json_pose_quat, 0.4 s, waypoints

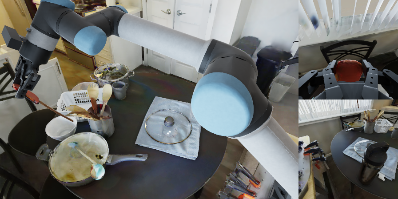R 802 471 494, 19 63 -76, 98 -20 8, 50. Camera 203 549 825, 51 -57 -64, -75 -66 -1
{"arm": {"position": [0.802, 0.471, 0.494], "rotation": [0.191, -0.718, -0.602, -0.291], "gripper": 0.050}}

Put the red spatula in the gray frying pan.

{"arm": {"position": [0.725, 0.532, 0.346], "rotation": [0.142, -0.515, -0.825, -0.185], "gripper": 0.010}}
